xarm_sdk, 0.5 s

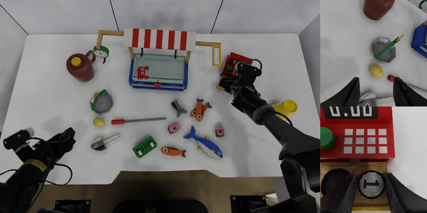R 450 -302 29, 56 -24 -79, -39 -92 0, 35. L 238 274 170, 70 -10 -70, 29 -87 41, 38. Camera 127 2 757, 31 -1 -95, -2 -100 0
right.set_servo_cartesian([449.8, -301.9, 28.6, -179.9, -37.8, -22.8])
right.set_gripper_position(298)
left.set_servo_cartesian([237.5, 273.7, 170.3, 149.9, -35.7, 36.9])
left.set_gripper_position(326)

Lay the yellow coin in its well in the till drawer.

right.set_servo_cartesian([440.9, -300.6, 71.7, -179.4, -38.4, -22.3])
right.set_gripper_position(287)
left.set_servo_cartesian([263.4, 276.2, 174.8, 153.0, -36.9, 33.3])
left.set_gripper_position(332)
